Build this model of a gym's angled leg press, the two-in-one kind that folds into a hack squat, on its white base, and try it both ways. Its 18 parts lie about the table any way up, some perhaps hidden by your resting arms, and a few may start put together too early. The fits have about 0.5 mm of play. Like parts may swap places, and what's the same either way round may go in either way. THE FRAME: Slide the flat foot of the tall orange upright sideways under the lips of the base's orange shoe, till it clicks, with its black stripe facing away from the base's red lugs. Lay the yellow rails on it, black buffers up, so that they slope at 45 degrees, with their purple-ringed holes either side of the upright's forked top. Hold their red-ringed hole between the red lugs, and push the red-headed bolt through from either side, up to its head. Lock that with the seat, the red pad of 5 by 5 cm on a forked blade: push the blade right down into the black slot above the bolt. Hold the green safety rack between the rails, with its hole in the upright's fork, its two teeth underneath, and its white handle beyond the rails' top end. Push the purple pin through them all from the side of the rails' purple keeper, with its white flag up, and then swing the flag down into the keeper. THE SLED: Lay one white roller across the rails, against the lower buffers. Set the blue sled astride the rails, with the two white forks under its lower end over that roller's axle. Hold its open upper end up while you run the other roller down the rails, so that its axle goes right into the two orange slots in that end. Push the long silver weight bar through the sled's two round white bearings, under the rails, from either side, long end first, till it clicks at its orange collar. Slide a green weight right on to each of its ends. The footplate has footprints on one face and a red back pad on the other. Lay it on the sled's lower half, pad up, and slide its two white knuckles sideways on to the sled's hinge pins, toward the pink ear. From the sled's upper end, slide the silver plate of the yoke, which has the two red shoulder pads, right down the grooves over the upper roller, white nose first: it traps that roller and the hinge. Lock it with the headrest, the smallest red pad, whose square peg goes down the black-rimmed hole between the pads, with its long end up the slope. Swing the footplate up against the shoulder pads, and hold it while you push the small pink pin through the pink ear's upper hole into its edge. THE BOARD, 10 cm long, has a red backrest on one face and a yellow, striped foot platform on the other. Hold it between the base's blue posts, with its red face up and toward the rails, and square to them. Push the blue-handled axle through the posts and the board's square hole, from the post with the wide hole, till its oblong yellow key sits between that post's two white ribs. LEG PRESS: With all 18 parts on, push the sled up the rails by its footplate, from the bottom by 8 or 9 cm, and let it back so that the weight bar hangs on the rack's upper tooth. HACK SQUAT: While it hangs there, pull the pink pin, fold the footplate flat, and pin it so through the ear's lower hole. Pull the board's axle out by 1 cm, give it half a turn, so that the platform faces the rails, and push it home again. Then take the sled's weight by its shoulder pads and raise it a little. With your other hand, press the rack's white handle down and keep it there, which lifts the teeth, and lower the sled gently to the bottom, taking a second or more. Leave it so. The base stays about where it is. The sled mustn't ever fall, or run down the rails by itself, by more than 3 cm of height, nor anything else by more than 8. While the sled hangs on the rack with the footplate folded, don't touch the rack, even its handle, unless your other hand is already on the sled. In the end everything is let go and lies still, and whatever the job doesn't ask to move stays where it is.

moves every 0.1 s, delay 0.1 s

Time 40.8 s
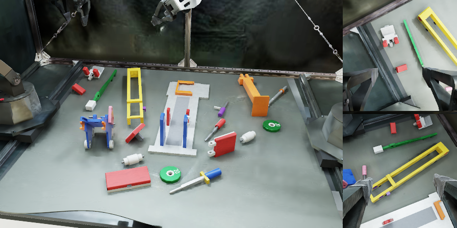C534 R493568471430559539547497588066 L426585512514597521418499557067

R496493513501503503500
R497491505
R497491503
R498492503
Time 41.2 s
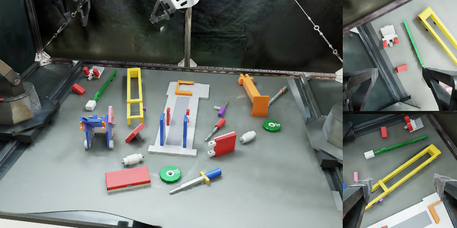C534 R492569475431559542550497586066 L426585512514597521418499557067

R498492503
R498492503
R498492503
R498492503
R498493502
R498494502
R499495502
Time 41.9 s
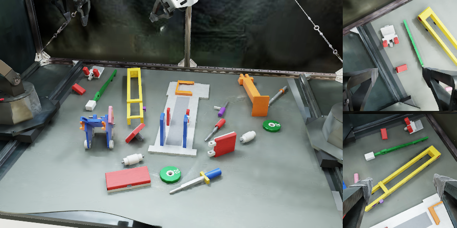C534 R492568475430558542550498586066 L426585512514597521418499557067

R499496502
R499496502
R499496502
R499496502
R499496502
R499497501
hold
